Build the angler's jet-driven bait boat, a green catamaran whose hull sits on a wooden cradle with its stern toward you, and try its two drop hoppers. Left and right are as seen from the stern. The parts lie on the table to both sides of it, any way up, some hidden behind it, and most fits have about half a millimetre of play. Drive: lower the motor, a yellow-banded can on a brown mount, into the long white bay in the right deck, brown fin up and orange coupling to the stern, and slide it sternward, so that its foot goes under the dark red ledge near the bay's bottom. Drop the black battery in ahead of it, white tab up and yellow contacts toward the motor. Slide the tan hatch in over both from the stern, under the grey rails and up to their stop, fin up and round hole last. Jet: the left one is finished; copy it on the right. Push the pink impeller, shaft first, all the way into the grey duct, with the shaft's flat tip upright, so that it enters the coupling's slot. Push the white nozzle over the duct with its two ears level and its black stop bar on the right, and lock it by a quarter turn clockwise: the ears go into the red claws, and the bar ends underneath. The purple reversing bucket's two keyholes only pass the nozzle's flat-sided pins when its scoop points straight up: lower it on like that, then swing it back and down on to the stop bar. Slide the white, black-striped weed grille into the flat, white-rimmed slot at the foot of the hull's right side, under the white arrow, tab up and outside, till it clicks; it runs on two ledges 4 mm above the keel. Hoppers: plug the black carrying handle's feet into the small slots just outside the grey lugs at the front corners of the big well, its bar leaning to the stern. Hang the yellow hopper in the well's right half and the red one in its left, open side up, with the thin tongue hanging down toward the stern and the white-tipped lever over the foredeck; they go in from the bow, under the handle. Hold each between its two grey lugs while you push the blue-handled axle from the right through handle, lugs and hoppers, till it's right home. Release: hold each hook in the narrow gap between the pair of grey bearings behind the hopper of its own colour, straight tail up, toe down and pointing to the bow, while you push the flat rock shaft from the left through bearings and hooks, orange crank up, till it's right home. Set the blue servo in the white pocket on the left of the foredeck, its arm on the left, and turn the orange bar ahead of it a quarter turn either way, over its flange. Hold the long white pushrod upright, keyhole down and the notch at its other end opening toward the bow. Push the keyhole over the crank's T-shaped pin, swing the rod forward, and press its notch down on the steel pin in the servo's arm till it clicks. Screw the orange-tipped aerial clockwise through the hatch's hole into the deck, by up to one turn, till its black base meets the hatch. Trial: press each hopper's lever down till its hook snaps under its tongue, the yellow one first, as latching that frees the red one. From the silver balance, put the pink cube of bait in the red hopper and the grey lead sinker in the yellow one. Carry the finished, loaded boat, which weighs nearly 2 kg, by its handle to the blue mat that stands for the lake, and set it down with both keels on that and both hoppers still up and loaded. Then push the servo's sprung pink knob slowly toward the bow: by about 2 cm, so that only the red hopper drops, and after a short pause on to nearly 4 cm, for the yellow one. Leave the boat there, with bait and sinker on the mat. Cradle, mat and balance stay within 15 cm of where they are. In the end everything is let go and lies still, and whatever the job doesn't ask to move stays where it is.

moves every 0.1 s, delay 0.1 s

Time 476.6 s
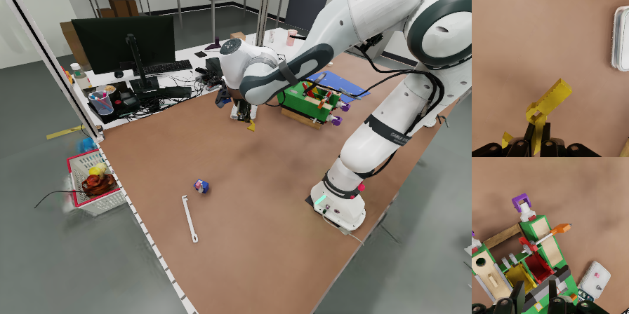C547 R659586510459588476424452457028e807521525 L521638431525593528526466590010e599521362

R503504505500500503500 L516486531505511501490
R503503505 L518487531505512501490
R503501504 L522485536506514502490
R502499502 L518489528505511502490
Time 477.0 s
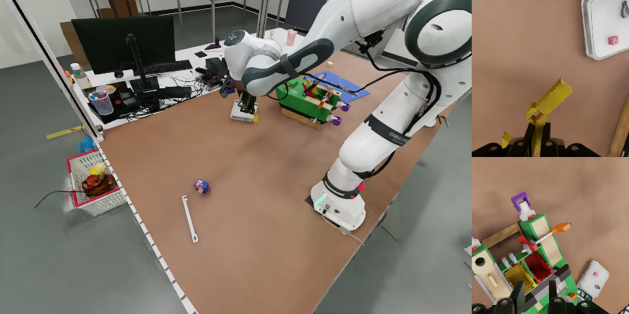C547 R660587511457587475424450457028e808521524 L526634441528591530537461584010e600521363

R501499501 L520488529505511501490
L522488529505512501490
L526486533506513501490
L521489526505510501490
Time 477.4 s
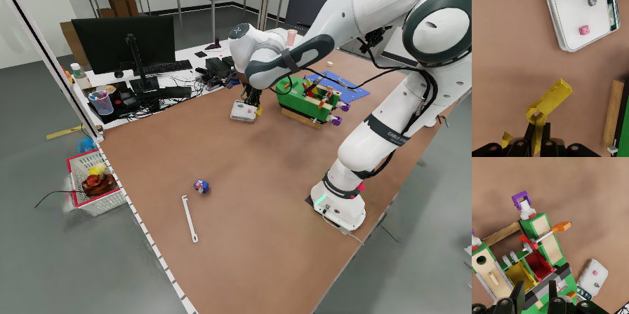C547 R660586512456587476425450457028e809521524 L532630450530590532548457577010e600521364

L523490527505510501490
L526490527505511501490
L530488530506513501490
L524491524505510501490
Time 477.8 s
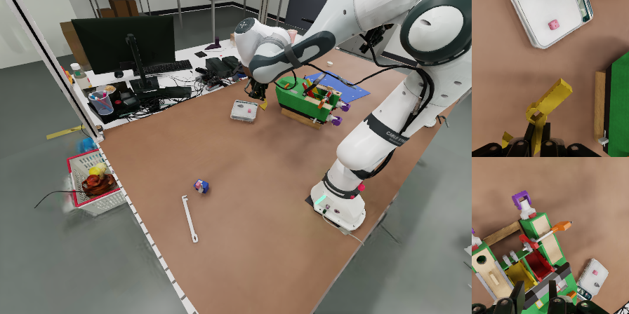C547 R660586512456587476425450457028e809521524 L538627458533588533555454569010e601521365

L526491524505510501490
L528491524505511501490
L533490527506513501490
L526492521505510501490
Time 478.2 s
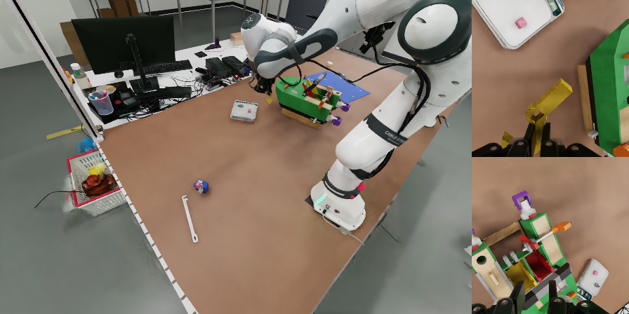C547 R660587512456587476425450457028e809521524 L548624467537587534564450558010e602521366

L528492521505510501490
L530492521505510501490
L535491524506512501490
L528493518505509500490
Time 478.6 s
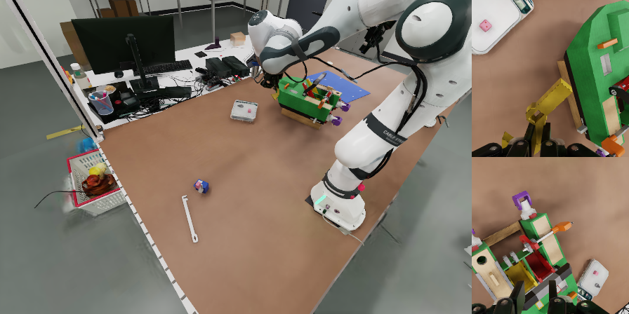C547 R660587512456587476425450457028e809521524 L557621475540585535571447547010e603521367

R499498500 L530493518505510500490
R499498500 L532493518505510500490
L537492520506512500490
L530494516505509501490
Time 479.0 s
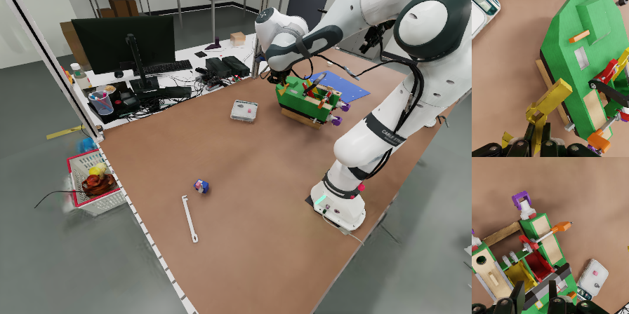C547 R660587511456587476425450457028e809521524 L566619481544583535575445536010e603521367

L532495516505509501490
L533495516505510500490
L538494518506511500490
L530495514505508500490
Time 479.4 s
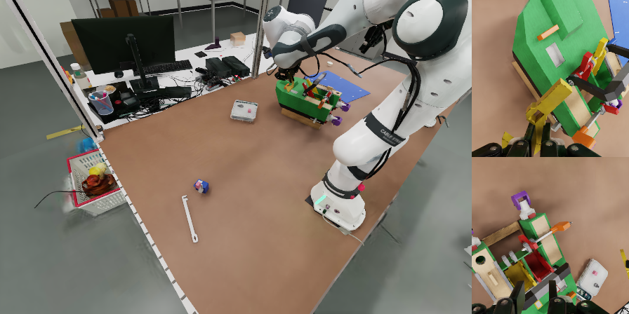C547 R660587511456587476425450457028e809521524 L577617486548580534578443524010e604521368

L532496513505509500490
L534496514505510501490
L539496515506511501490
L531497512504508500490
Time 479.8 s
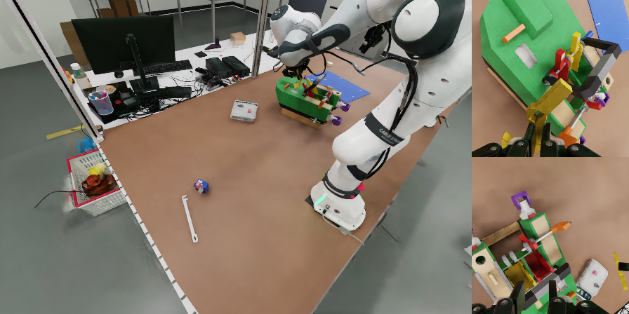C547 R660587512456587476425450457028e809521524 L588615491553578534580441511010e605521368

L532498512505508500490
L533498512505509500490
L539498514506510500490
L531499511505508500490
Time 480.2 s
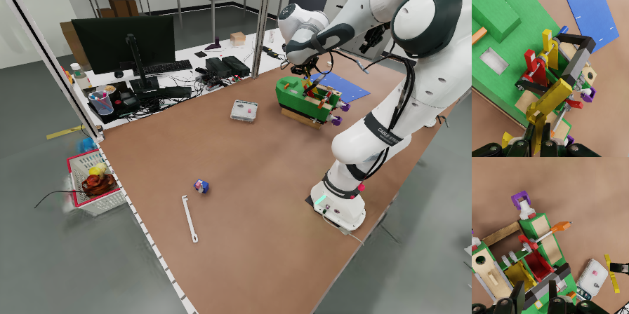C547 R660587512456587476425450457028e809521524 L597613494556576532580440501010e606521369

L532500511505508500490
L534500511505508500490
L539500513506510500490
L531502511504507501490
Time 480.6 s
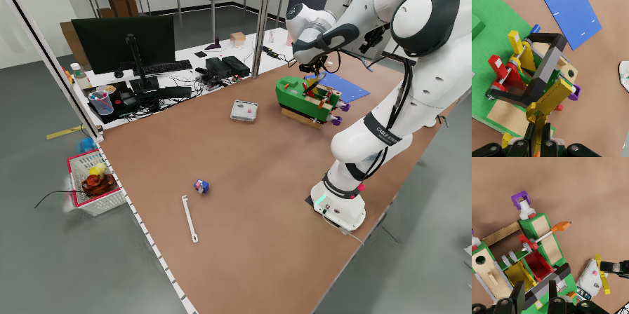C547 R660587512456587476425450457028e809521524 L610610497561573531579440487010e607521369

L532502511505507501490
L534502511505508500490
L539502512506509500490
L530504511505507500490
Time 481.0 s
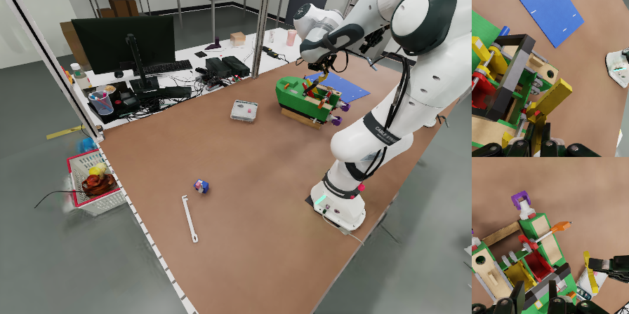C547 R660587512456587476425450457028e809521524 L622608498565571528576440476010e608521370

L532504510505507500490
L534504510506507500490
L537503510506508500490
L531504509505506501490
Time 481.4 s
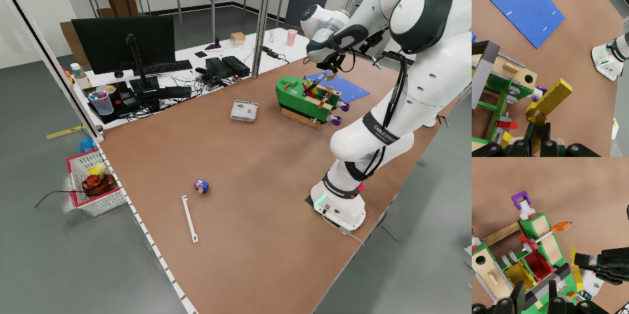C547 R660587511456587476425450457028e809521524 L634607499569568525572440465010e609521371

L527505509504505501490
L522505509504504501490
L519506508503503501490
L517506508503503501490
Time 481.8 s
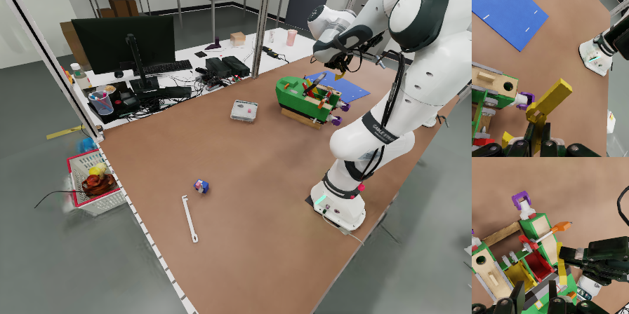C547 R660587512456587476425450457028e809521524 L643606500572566523568441456010e610521372

L514507508502502501490
L511507508502501501490
L509507508
L508507507502500501490
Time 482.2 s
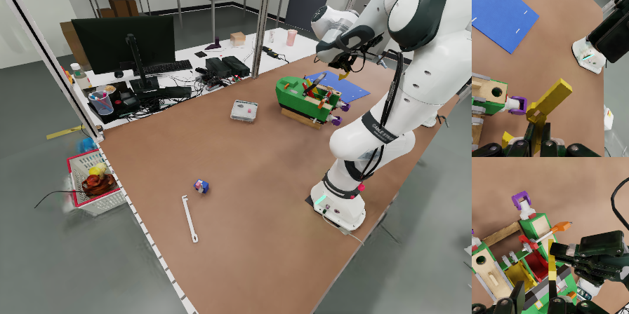C547 R660587512456587476425450457028e809521524 L648605500573565521565441452010e610521373

L508507507
L508507507502500501490
L506508507
L503508508
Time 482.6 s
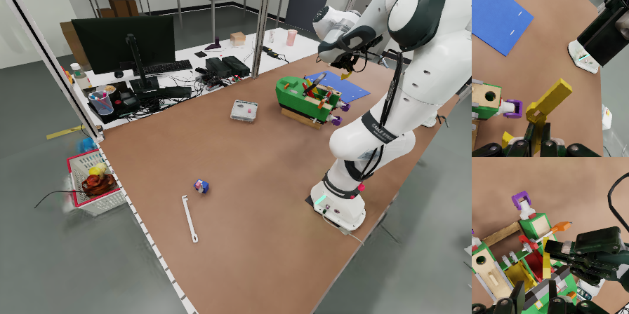C547 R660587512456587476425450457028e809521524 L651605500574564520564442449010e610521374

L500508508
L499508508500498502490
L498508508500498502490
L498509507500498502490
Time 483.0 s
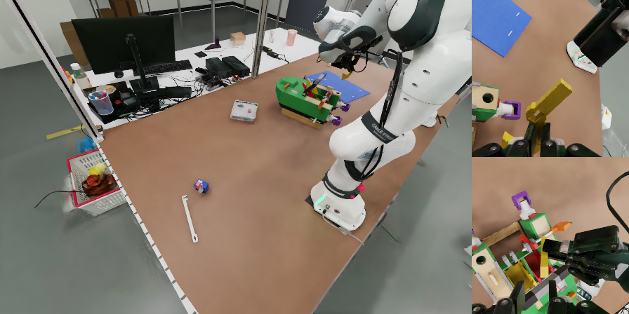C547 R660587512456587476425450457028e809521524 L652605500575563520563442448010e611521374

L499508506
L499506504
L499502502
hold
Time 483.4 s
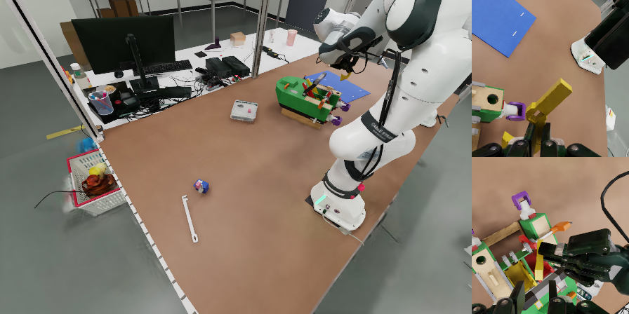C547 R660587512456587476425450457028e809521524 L652607502574564521565443449010e610522375

L499499499
L499499499
L499499498
L499499498
L499500498
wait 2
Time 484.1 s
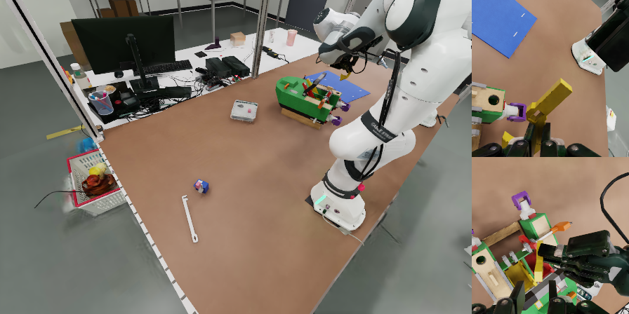C547 R660587512456587476425450457028e809521524 L652607502573564522565443449010e610522376

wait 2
R495511498
R490519496501501500500
R488524495
R485527495
R485526496502501500500
R486522497
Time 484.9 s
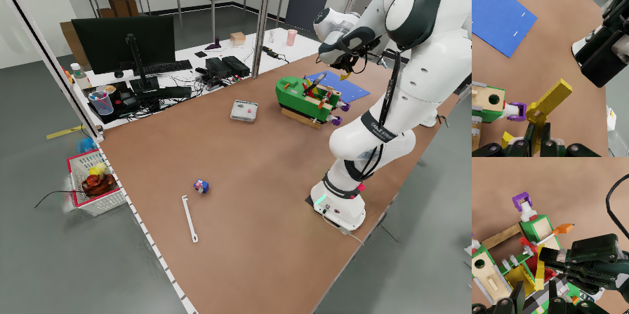C547 R658591510458587475424451457028e806521525 L652607502573565522565443449010e610522375

R487518497
R488514497
R489512497
R489511497
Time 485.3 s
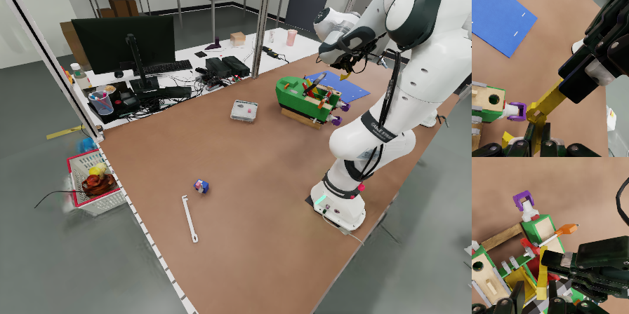C547 R657596510459588476424452456028e803521526 L651607502573565522565443450010e610522375

R489512497
R489512497
R490510498
R492508499
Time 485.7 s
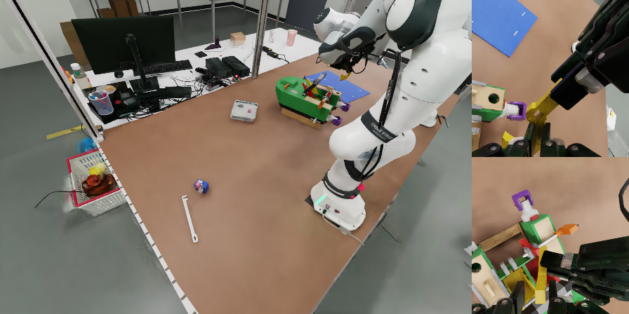C547 R655598509459588476424452456028e801521527 L651607502573565521565443450010e610521375

R493506499
R493504499
R494504499
R494504499
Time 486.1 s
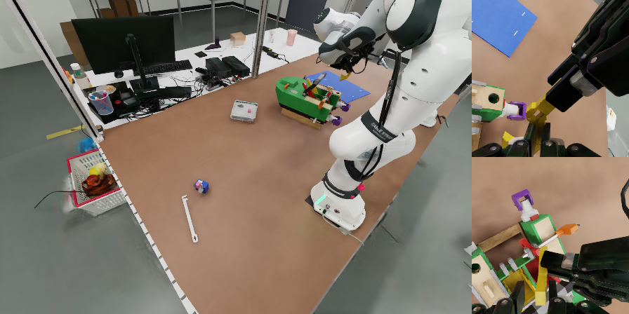C547 R655599509459588476424452456028e800521527 L651607502573565521565443450010e610521375

R495504499
R497504499
R499502500
hold
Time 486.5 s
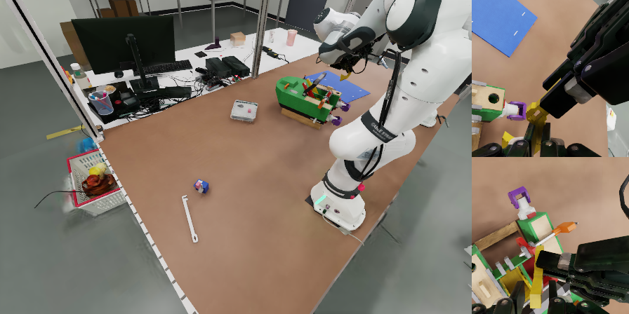C547 R653600508457587477424451457028e799521527 L651607502573565521565443450010e610521375

hold
R501499501500500500472
R501500501500500500472
R501500501500500500474
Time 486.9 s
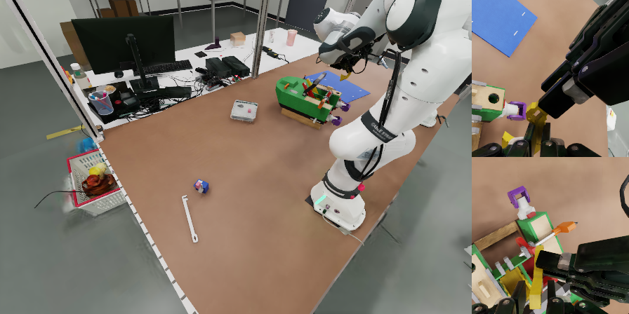C547 R653600508457587477424451457020e799521527 L651607502573565521565443450010e610521375

R501500501500500500485
R501500501500500500490
R501500501500500500490
R501500501500500500490
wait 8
L500499500500500500516
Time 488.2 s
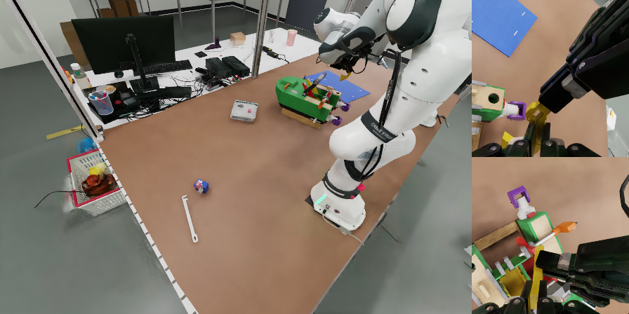C547 R653600508457587477424451457010e799521527 L651607502573565521565443450010e610521375

L500499500500500500516
L490491498500500500516
L481482495500500500508
R500497498 L472475493
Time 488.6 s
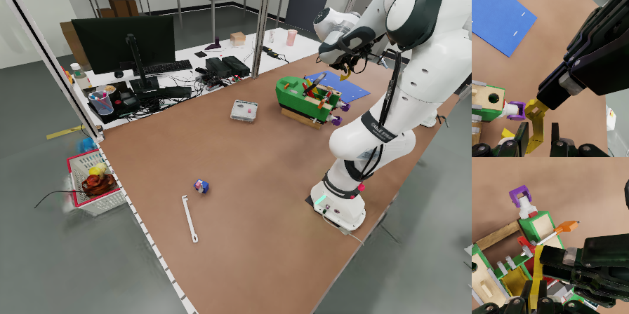C547 R654601509457588477424452457010e799521527 L651607501573565521565443450026e610521374

R499497497 L466471492
R499498497 L464482485501499501500
R499499497 L463495479502498502500
R499499497 L471505480502498502500
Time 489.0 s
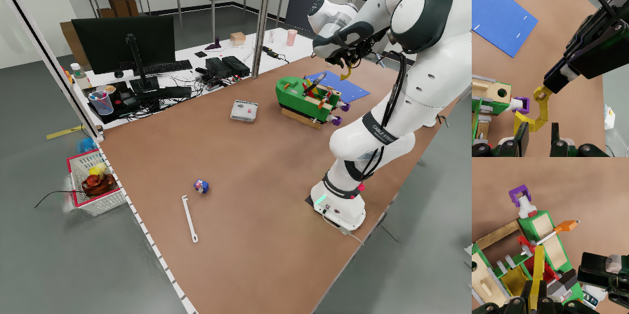C547 R654600509457587477424451457010e800521527 L641600498573564523565444449026e609521370

R501511496503498498490 L474517475503499503474
R504523495505495496490 L476524472504500503474
R504528496506495495490 L478525474504500503476
R505535496508493494490 L477529474504499503486
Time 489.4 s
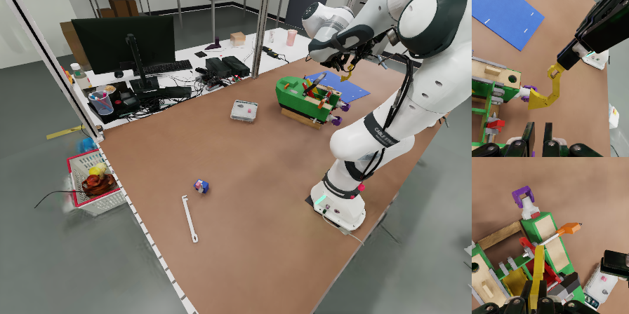C547 R655602508459588479424453454010e799521527 L633603492572565524567445450009e609520364

R506538496509492493490 L476531475505499504500
R505535495508493493490 L479529479505499504500
R506535494509492492490 L479531478506499504500
R507536494509492491490 L478533478506498504500
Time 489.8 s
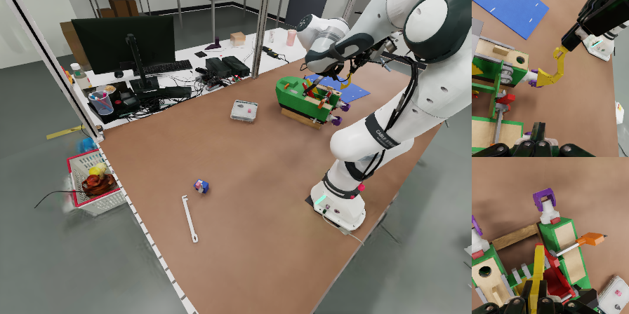C547 R657611507464592483426461445010e797521528 L628610485571565525567446449000e610520360

R506533494509493491490 L480531481506498503500
R506534494509492490490 L480533481506498503500
R505535494509491489490 L481534482506498503500
R503531495508492490490 L483531485506498503500
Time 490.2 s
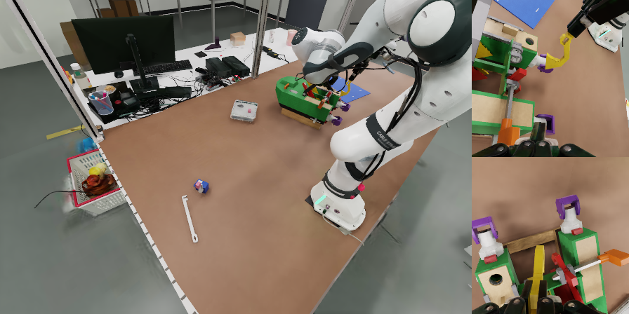C547 R661622505473596490430474434010e791522529 L622621477569567527569450448000e609520357

R498532497508492489490 L483534486506497503500
R495534499508491488490 L483537486507497503500
R493531499507492489490 L485534488506497503500
R486532503506493489490 L488536491506498503500
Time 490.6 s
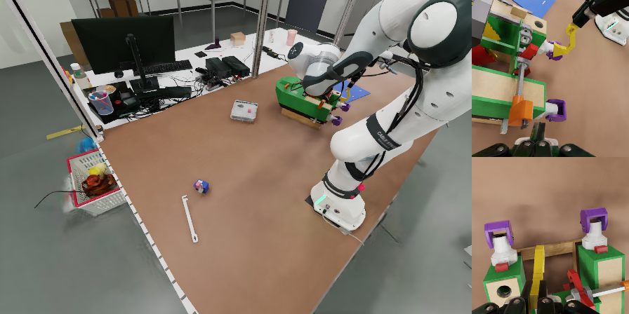C547 R663631505483599497435486425010e785524532 L618631471568567531570452447000e609520357

R482531506506493490490 L490536496505498503500
R480529509506494491490 L491535500505498503500
R477522511504496493490 L494530505504498503500
R477516511503498495490 L497524509503499503500
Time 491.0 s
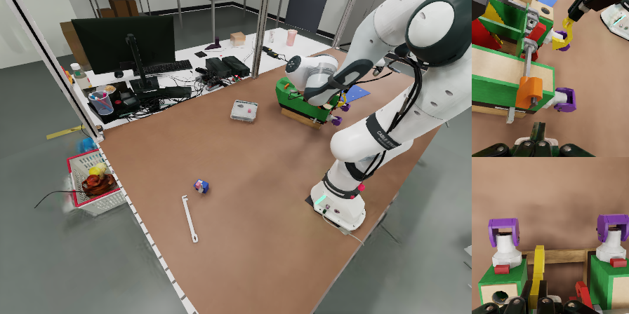C547 R661639506491600501441496419010e775528535 L616640468567566534572455447000e608520359

R478510511502499496490 L499518512502499503500
R481506511502500497490 L501514513502499503500
R486505508502500498490 L500511512502499503500
R490504506 L500510513502500502500
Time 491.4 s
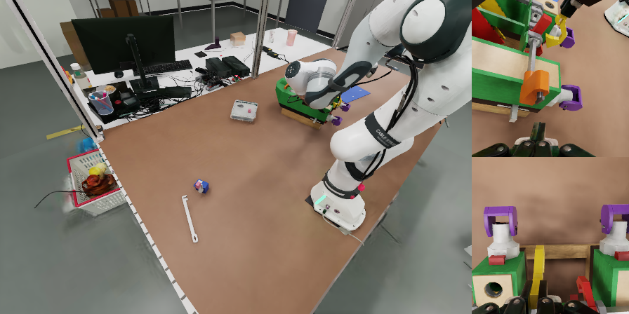C547 R657642509494600502441498419010e769531537 L617644469566566535572456447000e608520362

R493504505502499498490 L500510515502500502500
R495503504502499498490 L501510516502500502500
R495503505502499498490 L502511517501499503500
R495503504 L502511516501499503500
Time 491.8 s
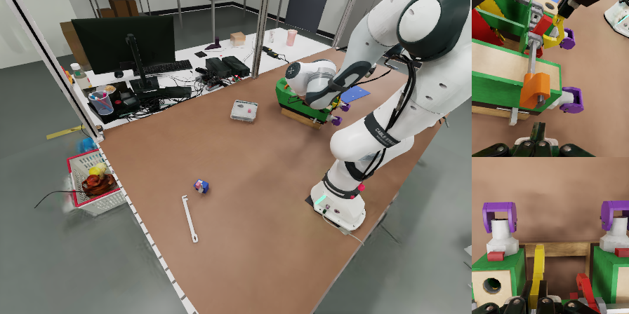C547 R655642509494600502442499419010e768532537 L618644470567566535572456447000e607520364

R496503502 L500509514501499503500
R498502501 L499508512501500503500
L498507510502500503500
L498507510502499503500
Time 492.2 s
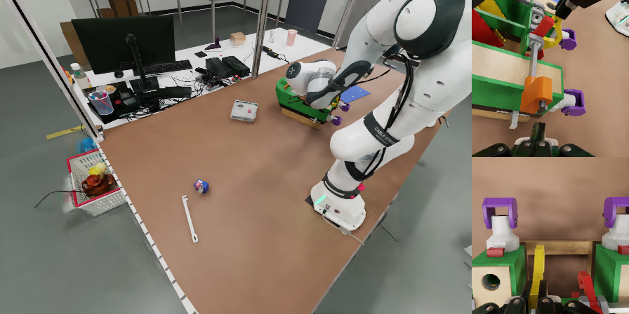C547 R654643510495600503442500418010e766533538 L619645472566566535572456447000e607520366

L498507509502499503500
R501498500 L499506508
R502499500 L499504505
R502499500 L499502503
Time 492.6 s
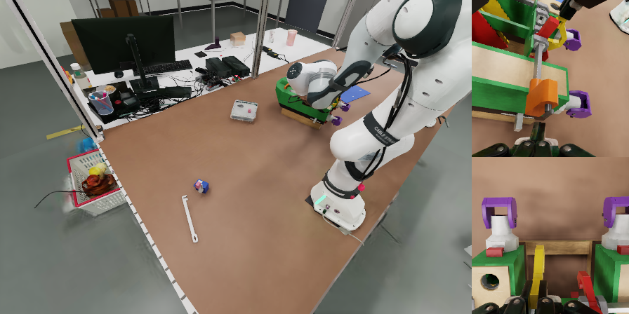C547 R654643510495600503442500418010e766533538 L618646473565567536573458447000e607521367

R502499500 L499501501
R502499501 L499499500
R502499501
R502499501
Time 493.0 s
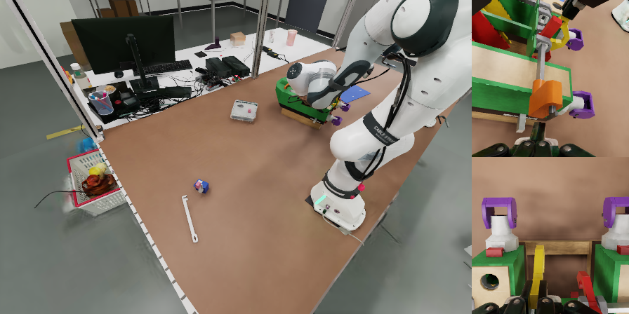C547 R654643510495600503442500418010e766533538 L618647474564567536574459446000e607521368

R502499501
R502499501
R502499501
hold
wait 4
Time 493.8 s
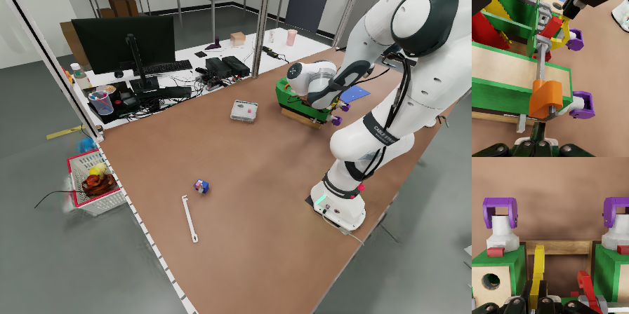C547 R654643510495600503442500418010e766533538 L618647474564567536574459446000e607521368

hold
hold
hold
hold
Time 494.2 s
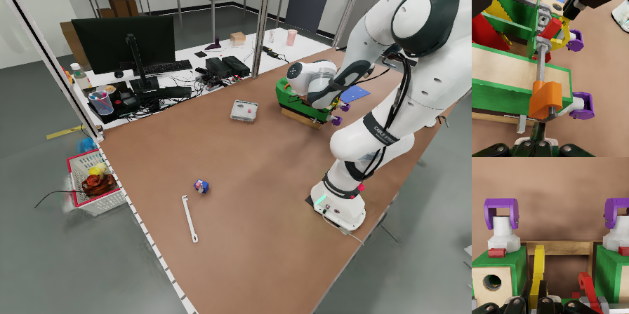C547 R655643510496600504442500418010e766533538 L618647474564567537574459446000e607521368

hold
hold
L501501498
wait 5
R497500500
R495500502
R493500504
R491500505501500500490
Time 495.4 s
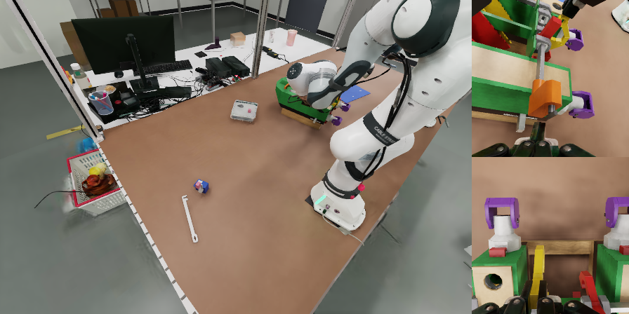C547 R655643511496600504442500419010e766533538 L618647474564567537574459447000e607521368

R491500503
R491500502
R492501501
R493501501
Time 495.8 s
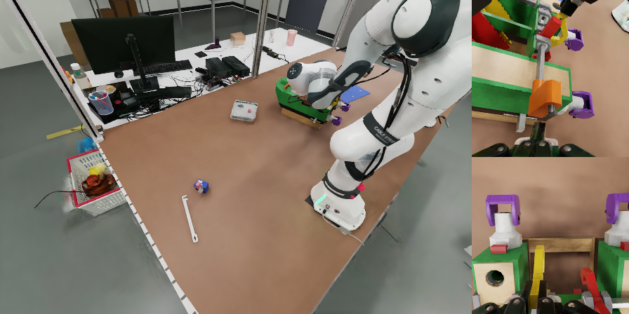C547 R654642511495600504442500419010e766533538 L618647474564567537574459447000e607521368

R493502501
R493502501
R494502500
R495503499
R497502498
R499501498
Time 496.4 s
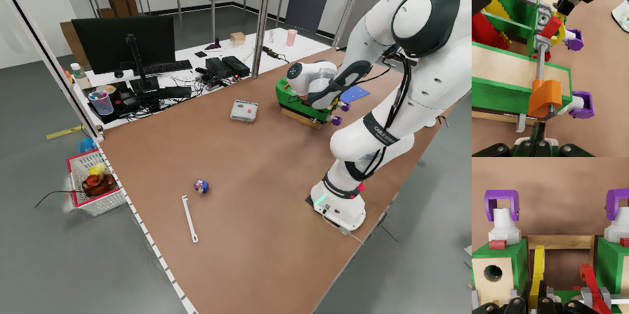C547 R652642512495600504442501418010e765533538 L618647474564567537574459447000e607521368

R500500499
hold
hold
hold
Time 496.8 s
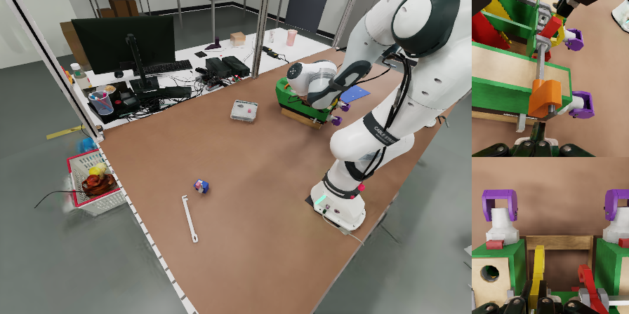C547 R652643511496600504442501418010e764534538 L618647474564567537574459447000e607521368

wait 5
R499499503
R497499504
R494499506
R491499507
R492500505
R489500506
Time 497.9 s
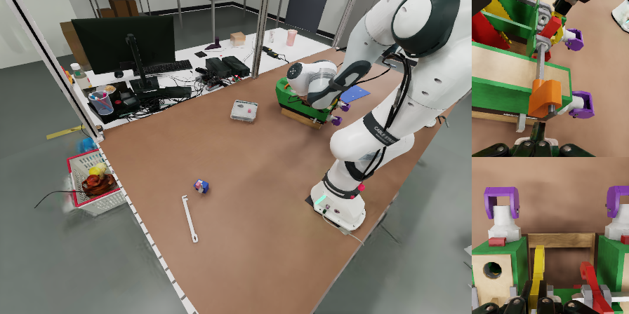C547 R652643512496600505442502419010e764534538 L618647474564567537574459447000e607521368

R487500508
R485500509
R483500511
R481500512
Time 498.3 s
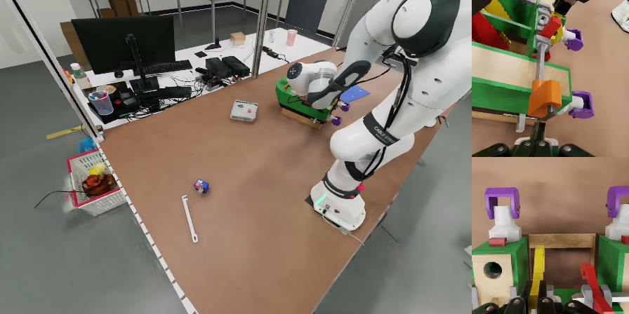C547 R652643513497600505442502419010e764534539 L618647474564567537574459447000e607521368

R482501512
R482501511
R483501511
R483501510
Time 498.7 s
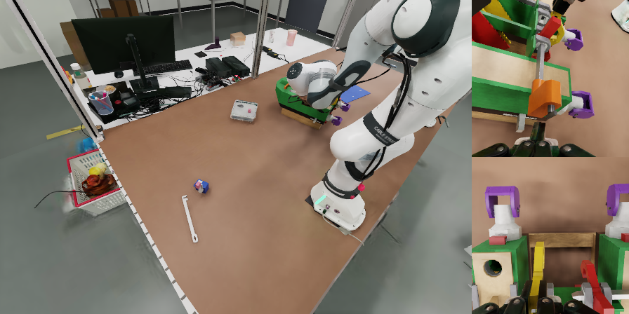C547 R651642513498600505441503419010e763535539 L618647474564567537574459447000e607521368

R484501510
R484501510
R484501510
R484501510
R484501510
R484501510
R484501510
R484501510
R484501510
R489501506
R494500503500500501490
R495500503
R499500500
R501500498
R504500496
R505500496
R507500495502500504490
R509500494504500507490
R510501493505499510490
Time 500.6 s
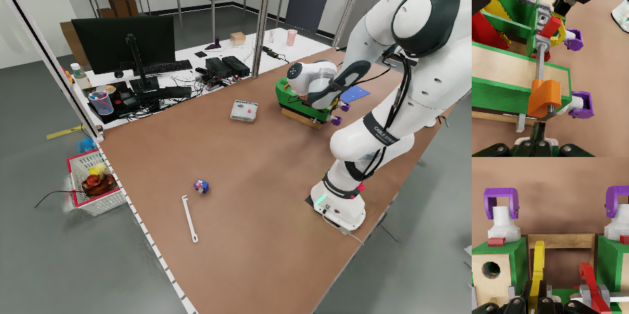C547 R651643512497600506442503419010e763535538 L618647474564567537574459447000e607521368

R510500495504499508490
R509499498502500506490
R507498501501500504490
R504498503500500503490
